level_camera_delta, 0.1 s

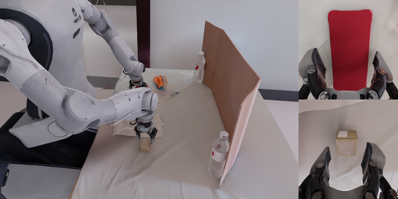R -14 770 762, 3 100 9, 98 -1 -22, 63. L -67 810 1283, 10 88 46, 95 5 -29, 99. Camera 827, 0 57 82, 100 0 0

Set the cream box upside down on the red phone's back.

R498511499499500501499 L503476500500501499501
